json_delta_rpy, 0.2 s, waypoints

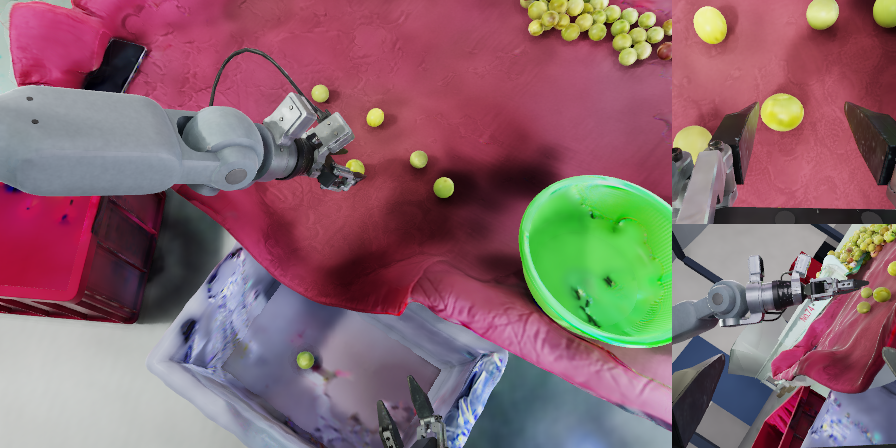R 288 -107 449, 72 67 17, 49 -32 -81, 101. L 604 75 385, 49 -40 -77, -59 -81 4, 56. Camera 238 -53 1166, 31 14 -94, 37 -93 -1

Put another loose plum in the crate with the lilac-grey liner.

{"right": {"position": {"x": 0.4, "y": 0.3, "z": -0.4}, "rotation": {"roll": -0.5, "pitch": -0.4, "yaw": -0.5}}, "left": {"position": {"x": 9.6, "y": 11.3, "z": 1.0}, "rotation": {"roll": 2.6, "pitch": -0.6, "yaw": 1.0}}}
